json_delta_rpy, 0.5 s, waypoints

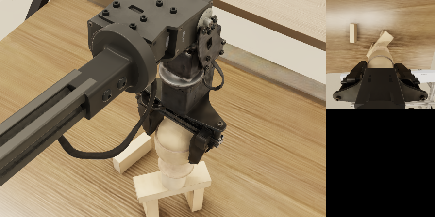R 248 -19 176, -2 2 -100, -9 -100 -2, 48. Camera 3 -154 576, 53 32 -79, 53 -85 0

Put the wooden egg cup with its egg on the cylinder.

{"arm": {"position": {"x": -0.3, "y": 3.0, "z": -0.5}, "rotation": {"roll": 0.2, "pitch": -0.3, "yaw": 0.2}, "grip": 0.09}}
